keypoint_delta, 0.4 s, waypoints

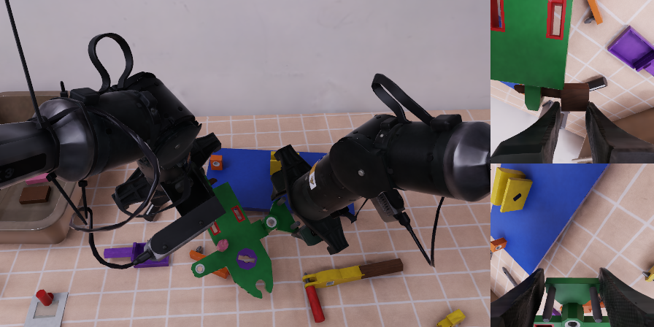R 52 464 339, -29 89 36, 46 46 -76, 50. L -110 433 363, -11 90 42, -81 16 -56, 25. Camera 543, -2 73 68, 100 3 0

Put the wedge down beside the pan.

R506501502508504495495495508 L486499493497497498479505487
